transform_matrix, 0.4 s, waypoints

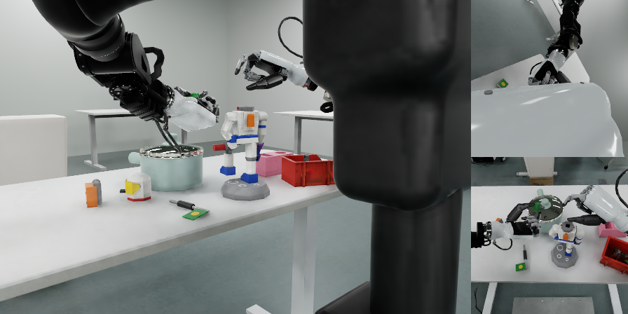R 391 -28 277, -17 94 -29, 52 34 78, 36, tips -67 130 181, -66 180 195, -65 125 142, -84 131 131, -103 137 119. L 458 70 229, 81 -53 26, -9 -55 -83, 28, tips 38 113 195, 41 174 210, 45 124 155, 66 127 146, 87 134 139. Camera -271 556 254, 75 -64 -18, -65 -76 0
right matrix: -0.837 0.521 -0.170 0.391 0.018 0.336 0.942 -0.028 0.547 0.785 -0.290 0.277; gripper: 0.036; thumb: -0.067 0.130 0.181; index: -0.066 0.180 0.195; middle: -0.065 0.125 0.142; ring: -0.084 0.131 0.131; little: -0.103 0.137 0.119
left matrix: -0.582 -0.091 0.808 0.458 -0.648 -0.548 -0.529 0.070 0.491 -0.831 0.260 0.229; gripper: 0.028; thumb: 0.038 0.113 0.195; index: 0.041 0.174 0.210; middle: 0.045 0.124 0.155; ring: 0.066 0.127 0.146; little: 0.087 0.134 0.139

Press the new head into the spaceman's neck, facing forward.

right matrix: -0.457 0.889 -0.032 0.372 -0.099 -0.015 0.995 -0.080 0.884 0.457 0.095 0.228; gripper: 0.049; thumb: -0.068 0.128 0.181; index: -0.066 0.182 0.195
left matrix: -0.743 0.216 0.634 0.457 -0.666 -0.145 -0.731 0.057 -0.066 -0.965 0.252 0.201; gripper: 0.000
